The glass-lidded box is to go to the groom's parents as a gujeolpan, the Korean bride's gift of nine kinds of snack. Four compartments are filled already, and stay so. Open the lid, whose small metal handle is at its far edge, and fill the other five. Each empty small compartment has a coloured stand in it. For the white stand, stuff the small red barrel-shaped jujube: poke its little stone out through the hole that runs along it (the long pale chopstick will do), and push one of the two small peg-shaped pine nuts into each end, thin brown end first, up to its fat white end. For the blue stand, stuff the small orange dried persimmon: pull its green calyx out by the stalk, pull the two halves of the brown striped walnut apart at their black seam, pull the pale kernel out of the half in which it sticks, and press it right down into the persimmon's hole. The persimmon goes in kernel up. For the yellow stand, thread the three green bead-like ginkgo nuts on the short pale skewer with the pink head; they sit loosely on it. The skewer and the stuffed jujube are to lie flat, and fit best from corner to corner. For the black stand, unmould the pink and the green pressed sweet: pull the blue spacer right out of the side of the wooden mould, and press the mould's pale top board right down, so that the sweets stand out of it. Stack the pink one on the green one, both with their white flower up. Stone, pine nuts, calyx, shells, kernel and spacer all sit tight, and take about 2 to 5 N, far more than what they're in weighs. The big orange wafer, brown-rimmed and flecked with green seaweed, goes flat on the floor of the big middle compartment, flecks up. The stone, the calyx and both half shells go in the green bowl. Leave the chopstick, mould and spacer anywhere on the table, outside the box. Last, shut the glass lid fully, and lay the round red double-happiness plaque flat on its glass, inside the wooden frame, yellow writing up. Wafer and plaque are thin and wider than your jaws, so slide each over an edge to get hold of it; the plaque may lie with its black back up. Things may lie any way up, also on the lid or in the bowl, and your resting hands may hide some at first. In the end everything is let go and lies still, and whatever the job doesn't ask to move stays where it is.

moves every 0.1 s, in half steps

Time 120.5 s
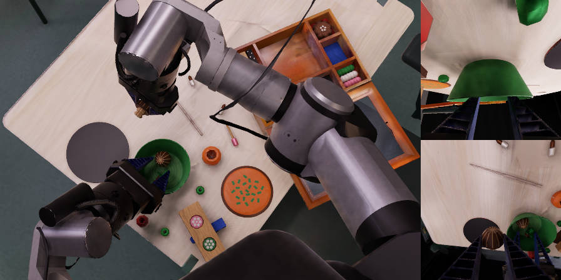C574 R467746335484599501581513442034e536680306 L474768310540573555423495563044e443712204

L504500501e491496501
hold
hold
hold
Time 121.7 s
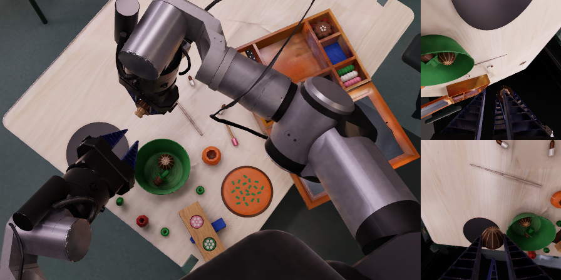C574 R467746335484599501581513442034e536680306 L461747321530563572434459563030e435708204

L484476541517504518500
L519496538505502504500
L523504520
L506502506
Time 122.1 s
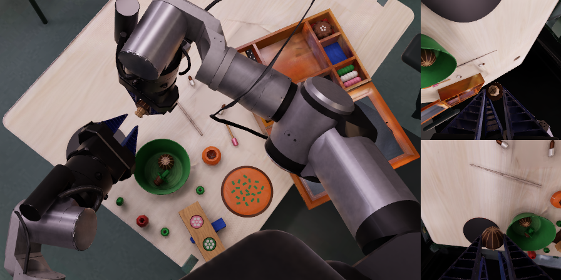C574 R467746335484599501581513442034e536680306 L461744328526560576439450561030e436708208

Le506504500
Le506504500
hold
L499504497
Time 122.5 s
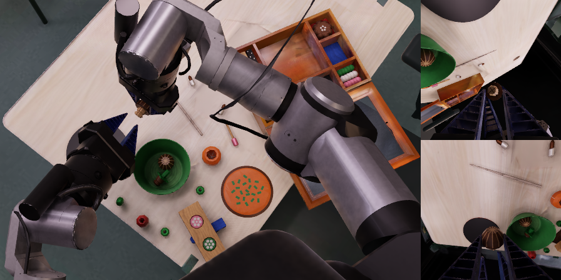C574 R467746335484599501581513442034e536680306 L461744328526559576439450561030e436708208

L499504497
hold
hold
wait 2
L508498509499498502500
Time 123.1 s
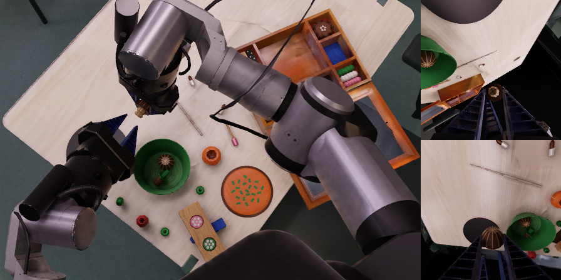C574 R467746335484599501581513442034e536680306 L461745328526560576438450561030e436708208

L517498518
L524496523
L520500521
L513500513500500500471
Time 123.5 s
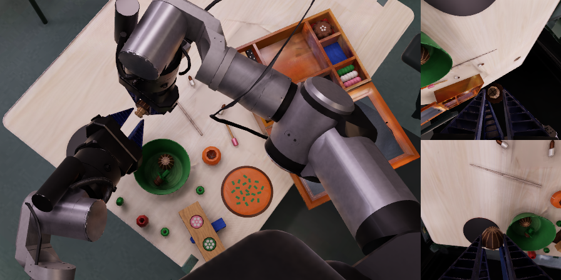C574 R467746335484599501581513442034e536680306 L464745332525560576438450561023e439708212

L506498506500500500471
L501496503500500500484
L501496503500500500484
L501498503500500500484
L496496494
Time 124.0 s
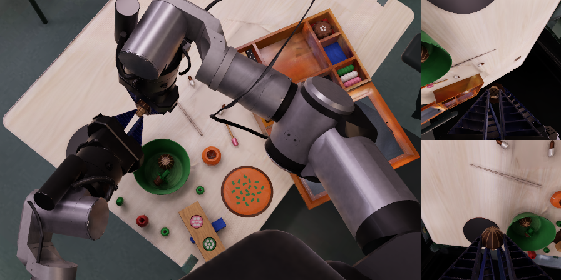C574 R467746335484599501581513442034e536680306 L464745332525561576438450561017e439708212

L489496488
L485496482
L484496484
L491498489e484494491
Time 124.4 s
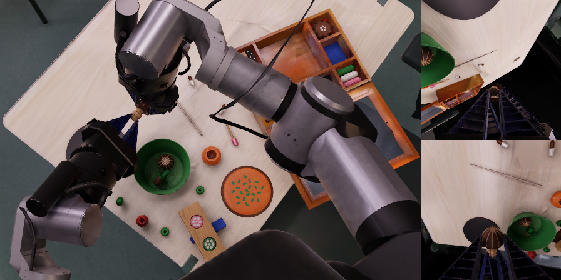C574 R467746335484599501581513442034e535680306 L462744329525561576438450560017e437708209

L491498489e484494491
L493498489
L492496491
L490498491
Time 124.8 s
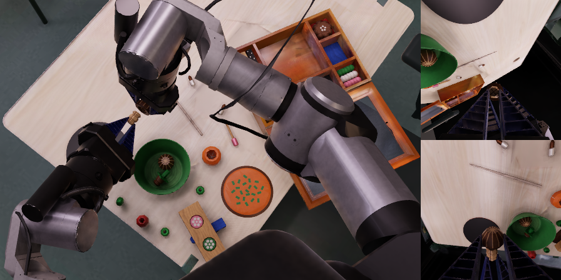C574 R467746335484599501581513442034e536680306 L460744327525560576438450560017e435707207

L490498491
L491500489
L494500492
L497500497
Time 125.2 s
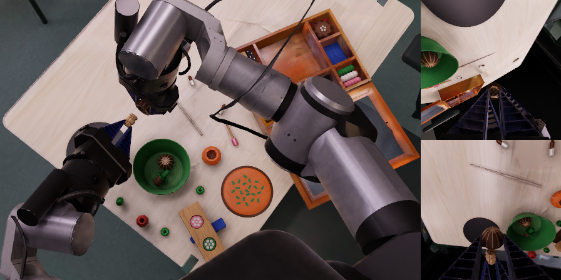C574 R467746335484599501581513442034e536680306 L459744326525560576438450560017e434707206

hold
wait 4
R506514477494498498490 L492500493
R512530451489496496490 L485500489
R523548413477494492490 L474502483
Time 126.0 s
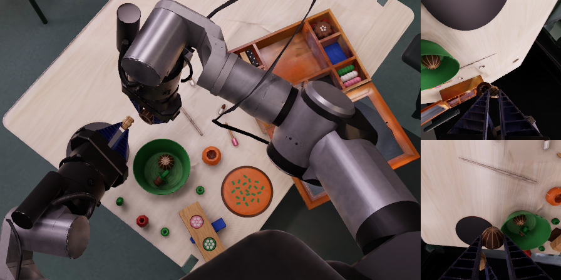C574 R469750329486599495582508443034e537683305 L457744324525561575438450561017e433707204

R531558392472492491490 L470500482
R530560409476494490490 L461500477
R524554434484496492490 L460498474
R511544466491498497490e508508496 L459500476
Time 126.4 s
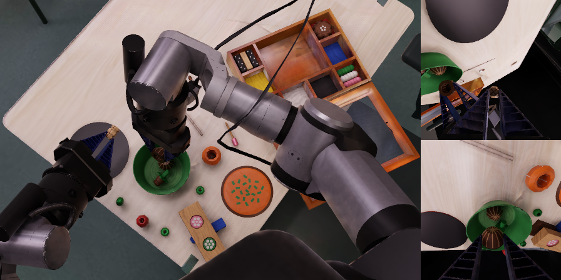C574 R474762313492598480584496446034e538689301 L449744319525561575438450561017e429705200

R504536487e504500501 L465498480
R503518503501500498514 L471498484
R500504500500500500510 L479500487
R496498499500500500509 L491498495
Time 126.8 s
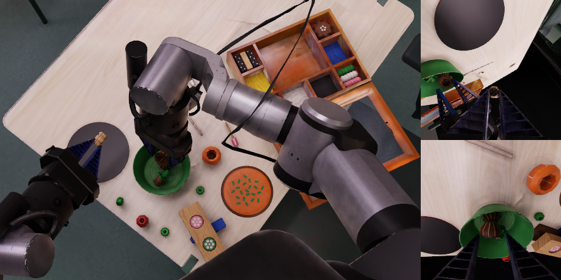C574 R475765312493598479584495446044e538689301 L444744316525561575438450561017e427704196

L496498499
hold
hold
hold
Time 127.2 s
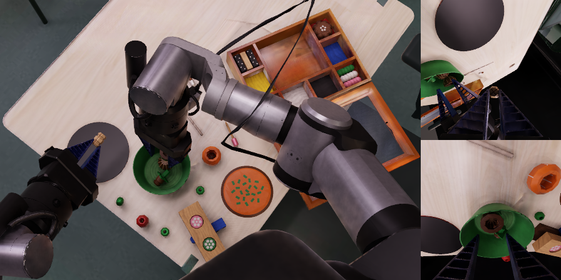C574 R475765312493598479584495446044e538689302 L444744316525561575438450561017e427704196

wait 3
R500492500 L518500502504514514490
R500486500 L538498506505528529490
R501474503 L558498509508540540490
R503468503 L566498509510548547490
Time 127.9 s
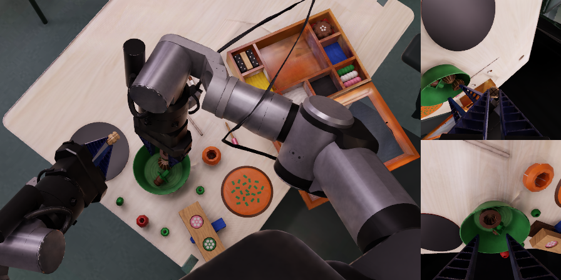C574 R475762312494598479584494446044e539688302 L452744317527563573465436568017e425702200

R516474516 L568504506511550550490
R528484524 L565504507513550551490
R541492530e539486523 L564508504511550550490
R544494531e542484525 L564508504513550549490
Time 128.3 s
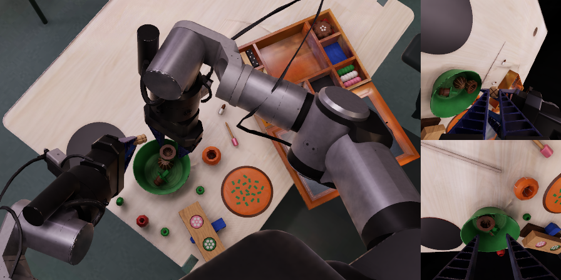C574 R480759316493597479584494446044e544687305 L463745318528567569509427567017e424699206

R549496537 L566510503513550549490e511494537
R546496534 L565514500513550549490e513496538
R548496533 L563512502514552547490
R548496535 L559516500516552547490
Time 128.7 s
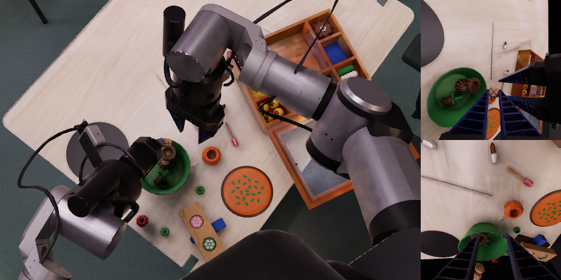C574 R490758323493598479584494446044e551685308 L475747318529570566557432547017e425697214

R548498533 L554520501516550547490
R548498533 L555522499516550547490
R551500531e534480513 L552522500516550547490
R549500531e533478515 L551524498516550547490
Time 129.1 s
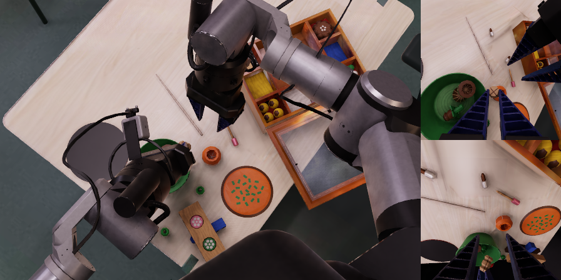C574 R501757331493597479584495446044e558683311 L487752319528572564591458508017e428694222

R549502531 L549526497516550547490e523498531
R542502526 L547528497516552547490e526500530
R537504521 L546532496516550547490
R532504517 L540534499518550548490
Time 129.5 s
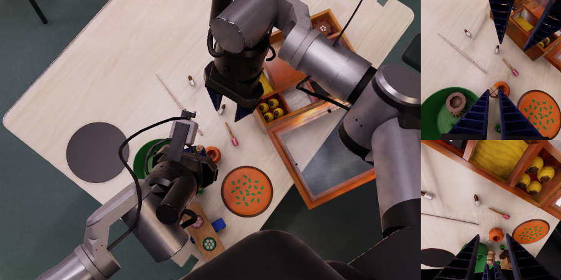C574 R509758336493598479584494446044e563681312 L496758318526573563595493470017e433694229

R524506510 L539530498516544541490
R517508506 L530526499514536534490
R508506503 L517516499506520519490
R504502501 L504506499501506504490
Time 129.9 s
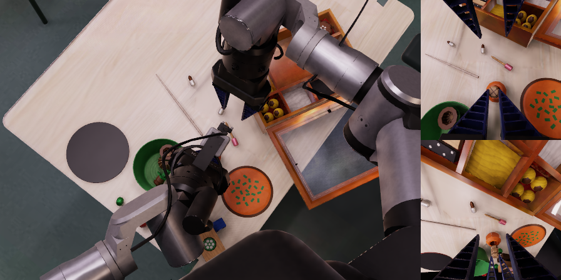C574 R512759337493598479584494446044e565681312 L501762318525573563586513451017e436693233

hold
hold
hold
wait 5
L502510501
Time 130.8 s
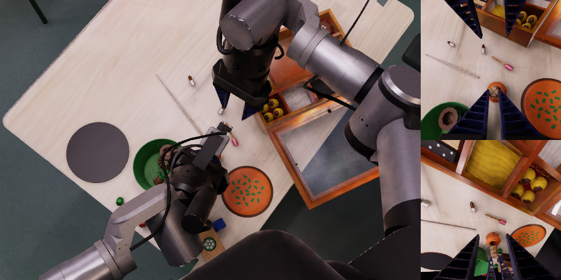C574 R512759337493598479584494446044e565681312 L501762318525573563586513451017e436693233

L503520503499500502490
L504526499
L503524497
L501524496
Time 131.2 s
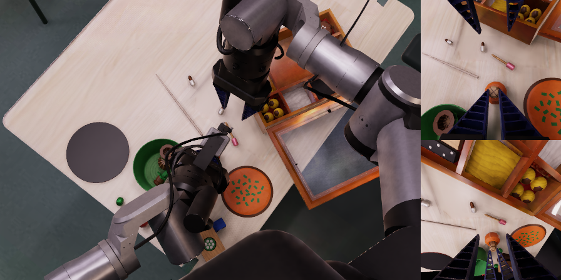C574 R512759337493598479584494446044e565681312 L501766319524573563586514451017e438694233

L503524497
L503516497498500499514
L501510496497500501510
L503504497500500500508
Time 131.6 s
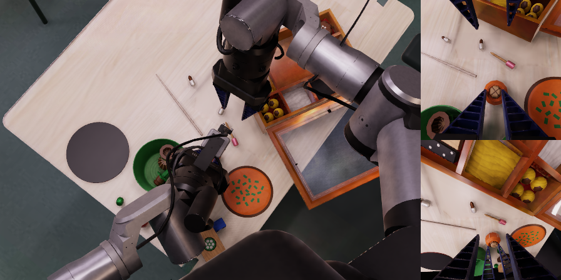C574 R512759337493598479584494446044e565681312 L501768319524574563586514451026e439695233

L503504497
L501504496
L501504496
L501492496
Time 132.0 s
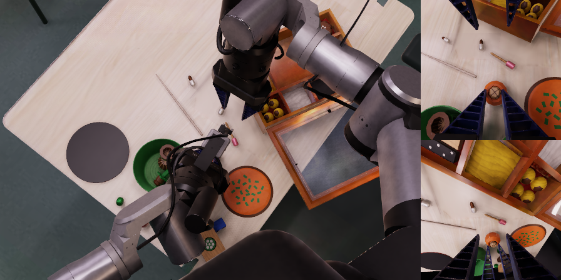C574 R512759337493598479584494446044e565681312 L501768318524574563586514451026e439695233

L501480496
L500468500
L501464504
L501476504500500500480
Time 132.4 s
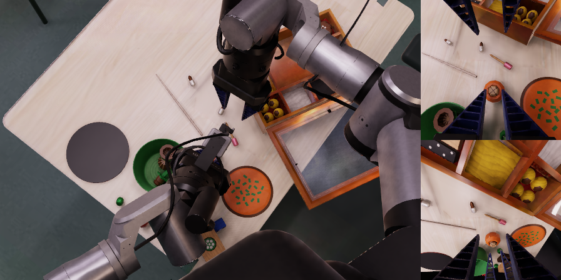C574 R512759337493598479584494446044e565681312 L502764317524574562586513451022e437693233

L499488504500500500480
L498494506502500501490
L498496506
L499496504
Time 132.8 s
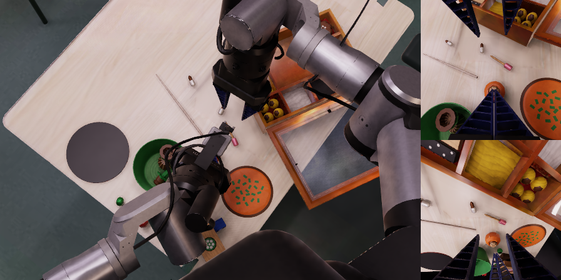C574 R512759337493598479584494446044e565681312 L502763318524574563586513451003e437693234

L499498504
hold
L499506502
L500510500
L501516498
L503516497
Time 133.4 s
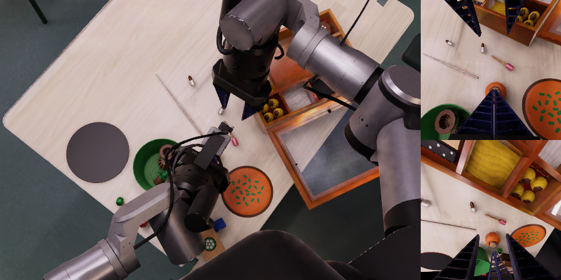C574 R512759337493598479584494446044e565681312 L501765318524574563586513451003e438693233

L503516497
L503516497
L501512498
L501508498
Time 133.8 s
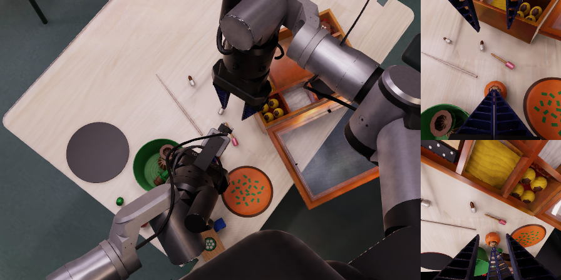C574 R512759337493598479584494446044e565681312 L501767318524574563586513451003e438694233

L503504497
L503502497
L503502497
L503502497
L503502497
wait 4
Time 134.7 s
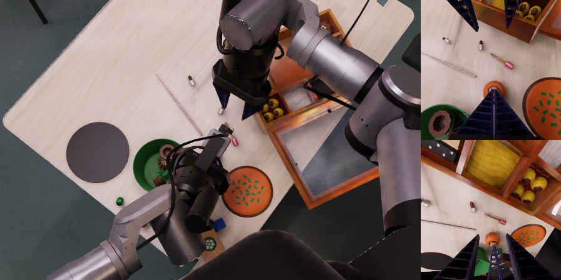C574 R512759337493598479584494446044e565681312 L501767318524574563586513451003e438694233

R491506489502494501512 L500482500
R485510476504486499512 L500462500
R475518456507476498507 L488456485
R466522444508470501500 L480466466
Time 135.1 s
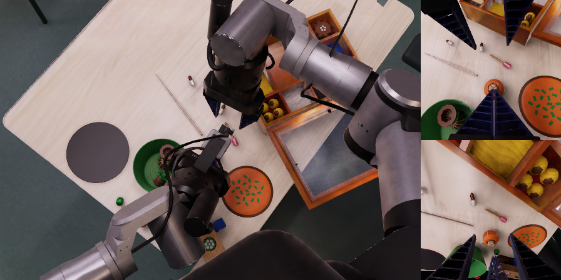C574 R508761331495598482590496456055e565683311 L501762315524574563586513451003e435692232

R475514462504480501500 L484484472
R484510472504486501500 L487494468
R485508474504486499500 L482498460
R483510469504486501500 L479502455
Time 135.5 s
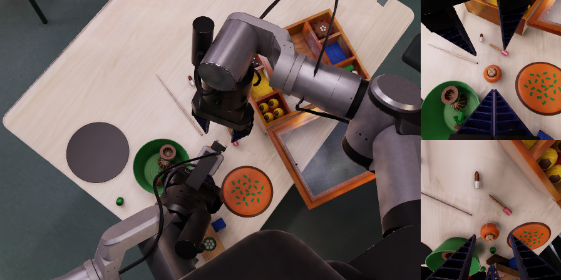C574 R504764325496599485594498467055e564685309 L498761307524574563586513451003e430693227

R485508476504488501500 L484498465
R489508482502490501500 L485498474
R490506484502492501500e497494503 L488498479
R493504489e499494504 L490498484e492508479
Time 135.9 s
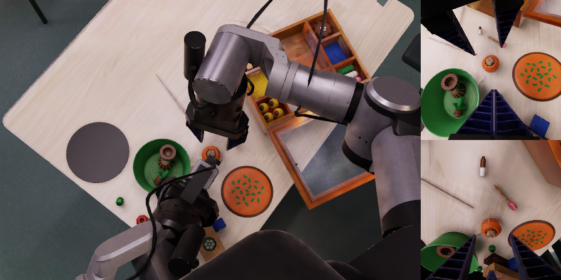C574 R502765321496599486596500472055e563685309 L496760302525574563586513451003e427693223

R494502492502496501500 L490498486e494508481
R494502492502496501500 L490496491
R497502491500494500500 L490496492
R497502491 L492498493
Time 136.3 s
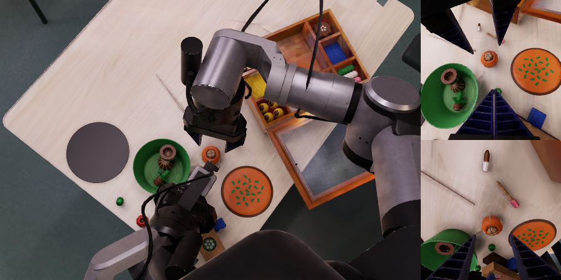C574 R501765320496599486597500475055e563685309 L495760299525574563586513451003e426694219

R496502492500496500500 L490498492
R496502494 L492498493
R497502497 L492498497
L496500501
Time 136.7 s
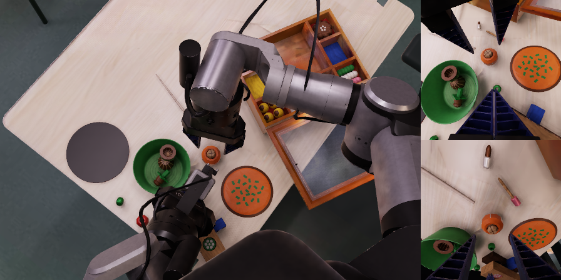C574 R501765319496599486597500477055e563686309 L494760298525574563586513451003e425694218

L495500503
L495500503
L495498503
L495498503
L497498503
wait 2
R499512497
R499522496
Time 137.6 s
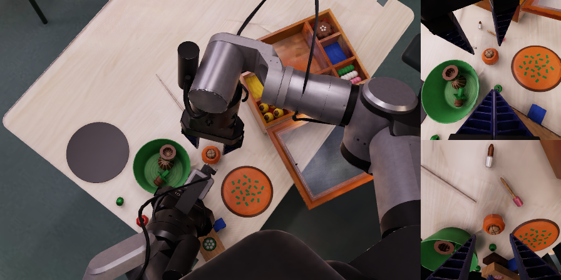C574 R500767318496599487597501477055e562686309 L494760298524574563586513451003e425694218

R502524494
R503518497
R503516499
R504516499
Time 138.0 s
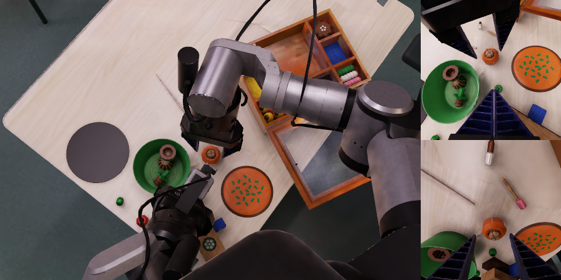C574 R500770318496599487597501477055e562688308 L494760298524574563586513451003e425694218

R503514499
R503514499
R503514499
R505510497
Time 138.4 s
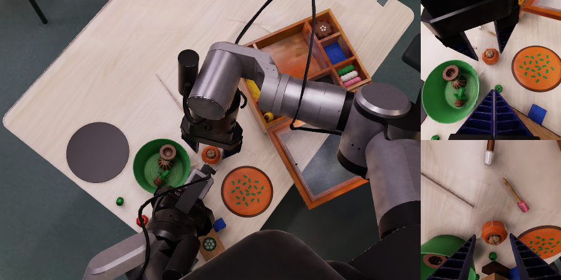C574 R500772318496599487597501477055e561688307 L494760298524574563586513451003e425694218

R504506499501500498460
R503504499501500498460
R501502498501500498460
R502500501500500500460
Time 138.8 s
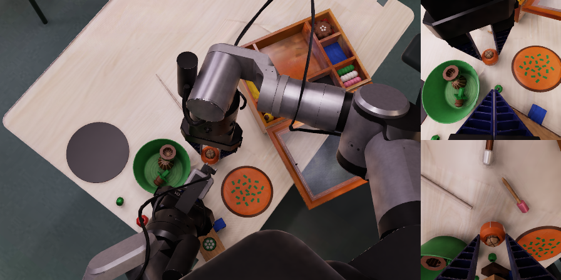C574 R500773317497599487597500477041e561689307 L494760298524574563586513451003e425694218

R502500501498500499460
R502500501498500499460
hold
hold
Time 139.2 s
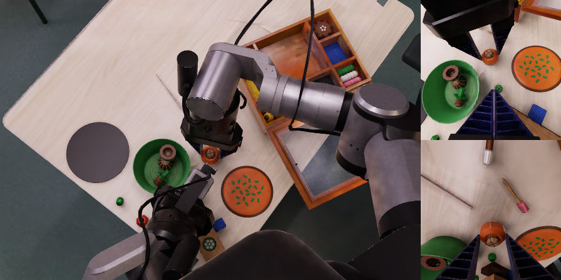C574 R500773317497599487597500477041e561688307 L494760298524574563586513451003e425694218

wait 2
R502476501500502500490
R503450503
R516438528504526499490
R534442549507548498490
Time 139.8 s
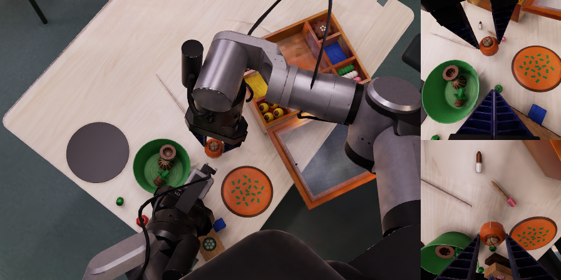C574 R503764321497599488593499464041e565685309 L494760298524574563586513451003e425694218

R550454561507560498490
R550462561505564497490
R551468561505564497490
R550472559504564499490
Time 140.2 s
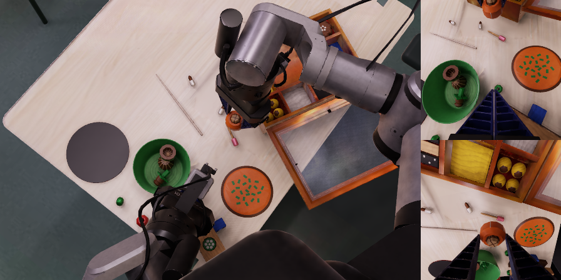C574 R513757332496600494571499429041e575681310 L494760298524574563586513451003e425694218

R551476557504566499490
R549476554504566499490
R549478554504564499490
R549480554504564499490
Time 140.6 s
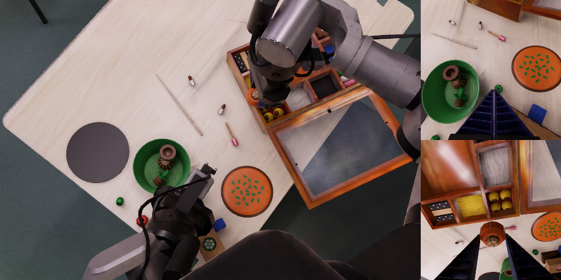C574 R525752345495600499524501403041e584678309 L494760298524574563586513451003e425694218

R550484552504566499490
R550486552504568501490
R551490549504566501490
R552492547504566501490
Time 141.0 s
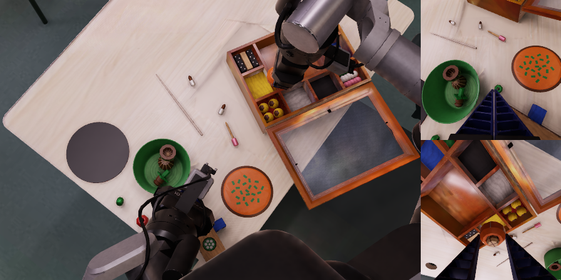C574 R534750354496600504481503402041e589676308 L494760298524574563586513451003e425694218

R551494544502566501490
R549496544502566501490
R548500541503566503490
R549502537503566503490
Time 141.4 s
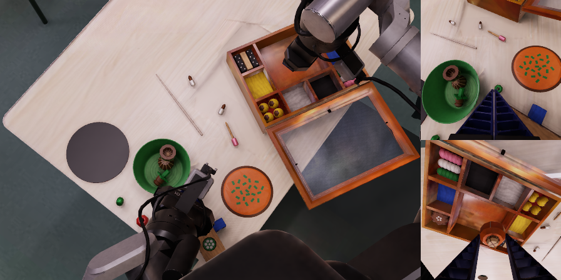C574 R545749363498600507432504427041e592676306 L494760298524574563586513451003e425694218

R549504535503566503490
R548504535503566503490e503516491
R549508531503566503490e499520491
R544512525503566503490
